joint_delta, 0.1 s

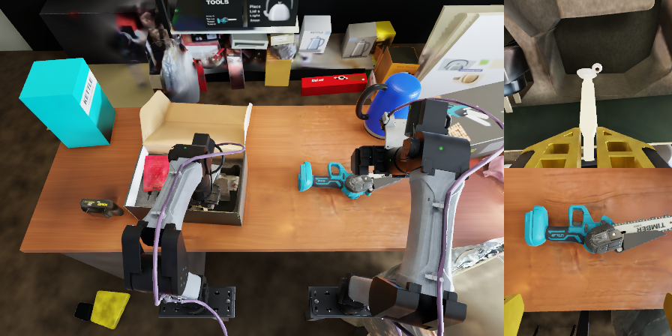R joints -13 78 97 -83 -6 -10, 276 -256 304, 45 1 -89, -2 -100 -2, 93. L joints -6 88 69 -74 -2 4, 249 190 127, -4 4 -100, -17 -98 -3, 6. Camera -83 35 923, 49 2 -87, 0 -100 -2

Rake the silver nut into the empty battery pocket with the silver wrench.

L493497498498517491494
